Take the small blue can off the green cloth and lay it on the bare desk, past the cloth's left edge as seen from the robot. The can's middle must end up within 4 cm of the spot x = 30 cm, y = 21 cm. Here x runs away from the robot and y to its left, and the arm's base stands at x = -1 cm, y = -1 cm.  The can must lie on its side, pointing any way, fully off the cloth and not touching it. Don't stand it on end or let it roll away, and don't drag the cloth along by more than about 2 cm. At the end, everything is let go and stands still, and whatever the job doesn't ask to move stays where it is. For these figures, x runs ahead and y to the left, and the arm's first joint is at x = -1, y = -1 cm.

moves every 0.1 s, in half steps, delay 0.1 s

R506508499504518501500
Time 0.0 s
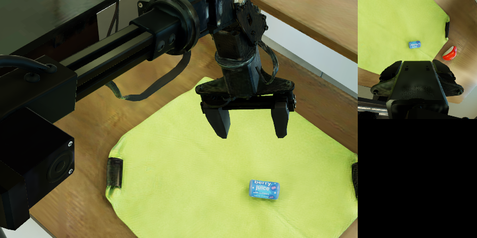C551 R520624338526596489406527519052

R514514499509536502500
R522528496511562506500
R529538492514584509500
R531544492517590511500
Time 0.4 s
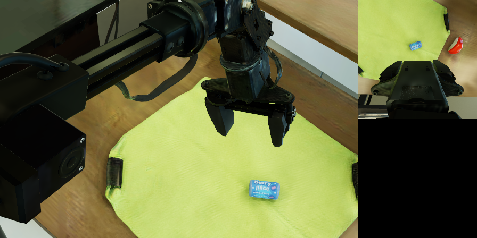C551 R521627339520597488416523549052

R529548492516590509500
R523550493516590509500
R519550494518590509500
R515548495518582507500
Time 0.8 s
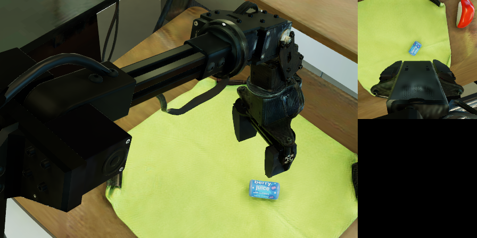C551 R523635338506599490463511592052

R511546494516576507500
R509534494509554506500
R504528491505534505500
R505516493502518502500
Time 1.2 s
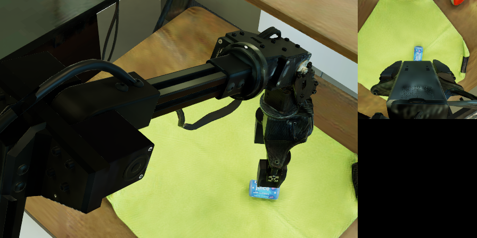C551 R525641339501600499506501600052

R503510493500506502500
R505508493
R503508495
R505508495
R505508493
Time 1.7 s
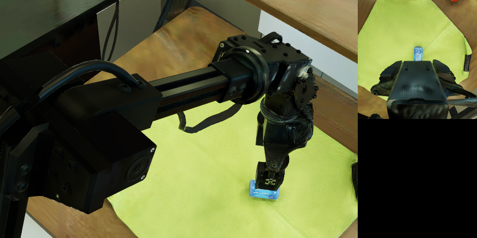C551 R525642338501600499510501599052

R501506496
hold
hold
hold
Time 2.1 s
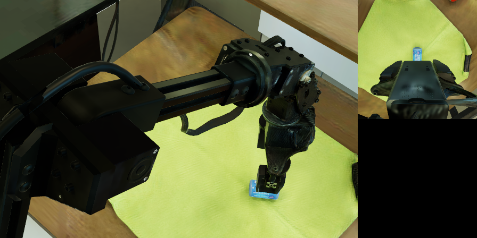C551 R526643338500600499511501599052

R500522498
R504538497500502500500
R500538498
R498532498
R500524500
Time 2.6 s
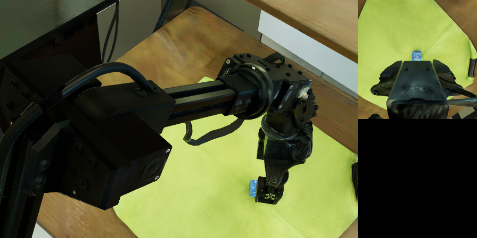C551 R526649338500600500512500599052

R500522500
R500518500
R500514500500502500500
R500514500
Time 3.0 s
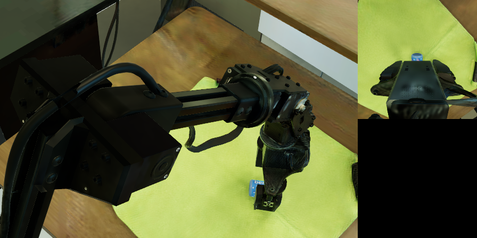C551 R526653338500600500512500599052

R500514500
R500516498
R500508500
hold
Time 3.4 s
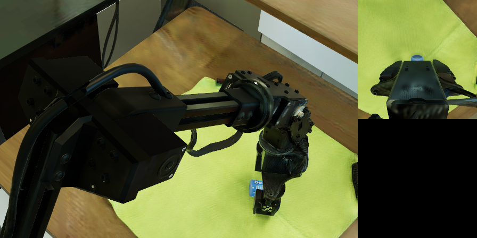C551 R526655338500600500512500599052

hold
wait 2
R500500500500500500492
R498500500500500500492
R500500500500500500484
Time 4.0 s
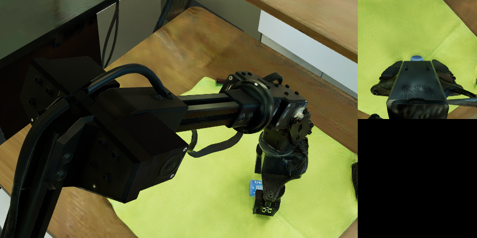C551 R526656338500600500513500599047

R500500500500500500484
R500500500500500500484
R500500500500500500484
R500500500500500500484
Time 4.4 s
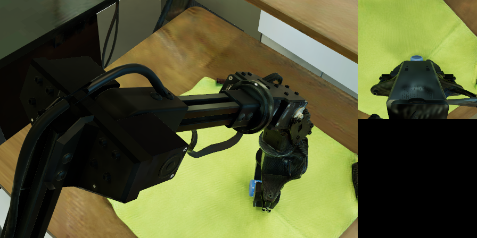C551 R526656338500600500513500599025

R500500502500500500486
R498500502500500500487
R500500500500500500492
R500498500500500500492
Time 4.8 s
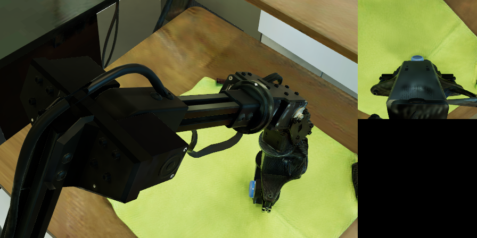C551 R526656338500600500513500599020

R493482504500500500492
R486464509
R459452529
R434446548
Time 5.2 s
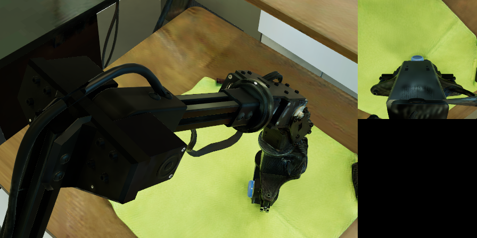C551 R525654338499600499516501599020

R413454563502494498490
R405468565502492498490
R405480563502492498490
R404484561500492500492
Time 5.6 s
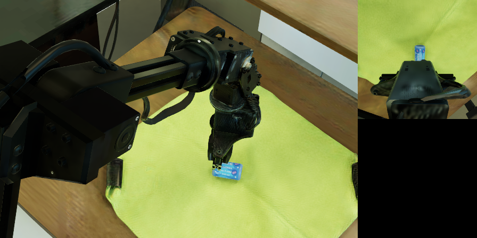C551 R510647348500600500518500598010

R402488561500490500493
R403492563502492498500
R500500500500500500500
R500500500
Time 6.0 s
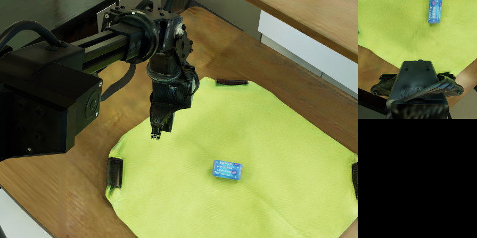C551 R493647358499600500515501599000

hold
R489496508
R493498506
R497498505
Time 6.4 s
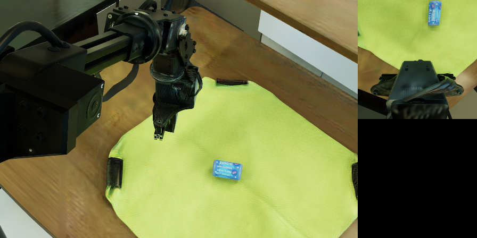C551 R495647357499600499519501598000

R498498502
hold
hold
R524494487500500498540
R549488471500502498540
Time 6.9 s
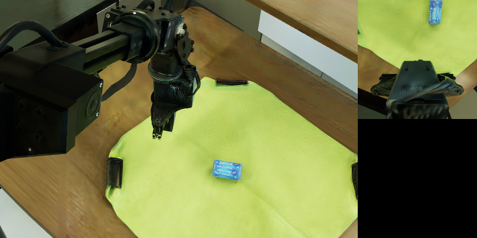C551 R495647357499600499518501598005

R582480454500504498540
R612474438502506498522
R595476448502508498509
R568476465503508495500
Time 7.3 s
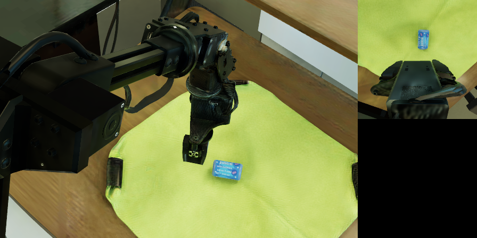C551 R508646349498600498518503598050

R533484483
R517486494
R511490496
R512488498
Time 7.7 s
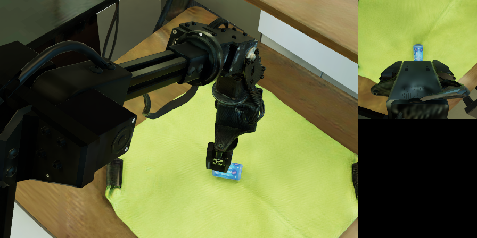C551 R513645346498600498520502598051

R509490496
R509490496
R508492498
R504494499
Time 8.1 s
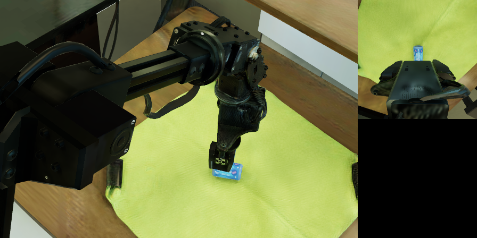C551 R514644346499600499520501598051

hold
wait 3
R498524500500498500500
R498542498500496500500
R497546496
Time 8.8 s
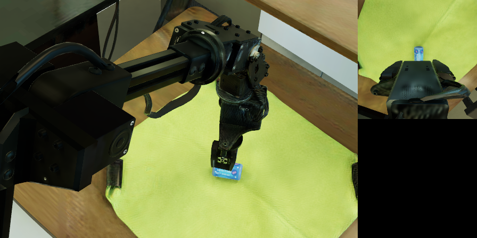C551 R515643347502600502519498598051

R493546495496496503500
R493546493495496503500
R492540491495498503500
R493536493497498505500
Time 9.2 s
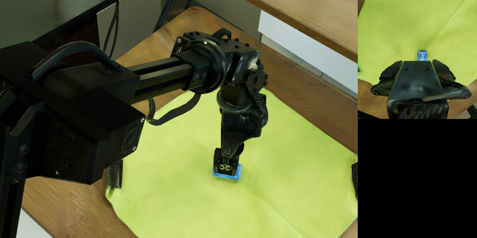C551 R515649347502600502517498598051

R493530493
R493530493
R493530493
R493530493
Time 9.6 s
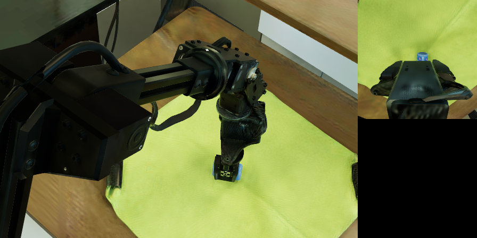C551 R515652347502600502516498599051

R493528493
R493522493
R493516493
R493514493
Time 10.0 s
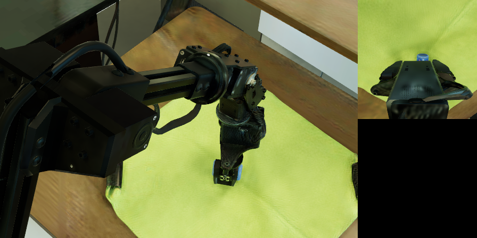C551 R515654347502600501516498599051

R493514493
R495512495
R498506498
hold
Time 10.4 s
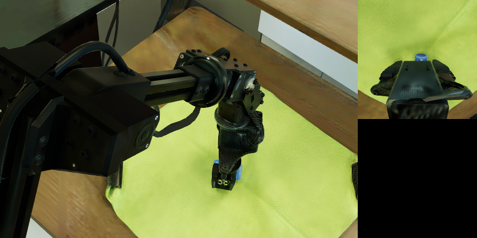C551 R514655347501600500516500599051

hold
hold
R500502500500500500492
R500506500500500500492
R500506498500500500484
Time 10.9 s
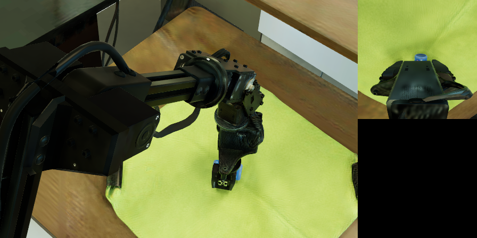C551 R514656347501600500516500599045

R500502500500498500484
R500500500500500500484
R500500500500500500484
R500500500500500500484
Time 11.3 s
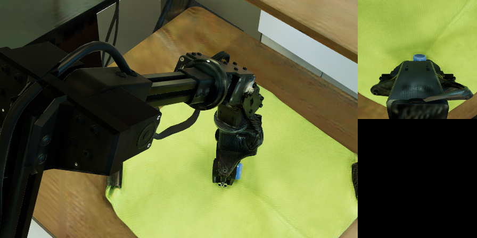C551 R514656346501600500515500599025

R500500500500500500486
R500500500500500500487
R500500500500500500492
R500498502500500500492
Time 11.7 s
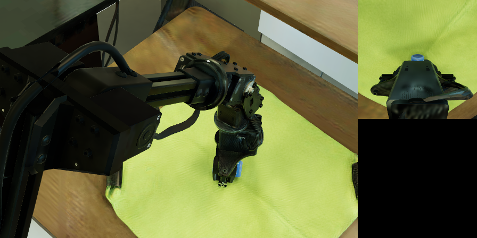C551 R514656346501600500515500599020

R500498502500500500492
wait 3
R493478506
R486458509
R452446533
